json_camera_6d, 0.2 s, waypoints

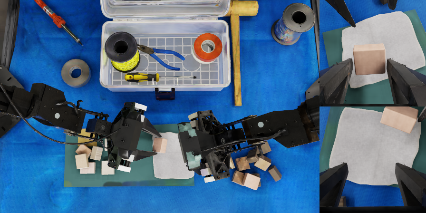R 66 111 728, -54 31 78, -22 -95 23, 52. L -12 90 726, 79 29 54, -24 96 -16, 33. Camera 785, -1 -20 -98
{"right": {"position": [0.066, 0.111, 0.728], "rotation": [-0.810, 0.050, -0.584, -0.222, -0.948, 0.227], "gripper": 0.052}, "left": {"position": [-0.012, 0.090, 0.726], "rotation": [0.561, 0.001, -0.828, -0.244, 0.956, -0.164], "gripper": 0.033}}

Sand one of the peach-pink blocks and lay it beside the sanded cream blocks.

{"right": {"position": [0.068, 0.117, 0.743], "rotation": [-0.834, 0.118, -0.539, -0.263, -0.944, 0.200], "gripper": 0.053}, "left": {"position": [-0.006, 0.089, 0.738], "rotation": [0.598, -0.025, -0.801, -0.227, 0.953, -0.199], "gripper": 0.000}}
